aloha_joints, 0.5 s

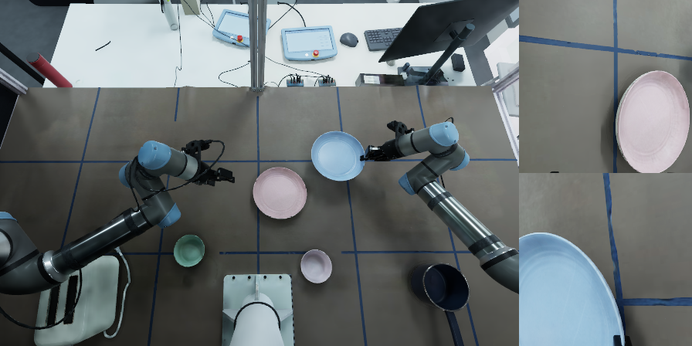R joints 61 -73 68 -22 142 74, 575 -442 92, 8 50 -86, -12 -85 -51, 4. L joints -41 -117 -98 -129 -129 -78, 451 123 179, -1 -52 -86, -1 -86 52, 88. Camera 192 -5 1068, 31 0 -95, -1 -100 0
[-0.720, -2.043, -1.702, -2.249, -2.246, -1.362, 0.99, 1.073, -1.272, 1.186, -0.377, 2.486, 1.293, 0.04]

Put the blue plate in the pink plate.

[-0.720, -2.043, -1.702, -2.249, -2.246, -1.362, 1.00, 0.799, -1.190, 1.456, -0.659, 2.367, 1.192, 0.00]
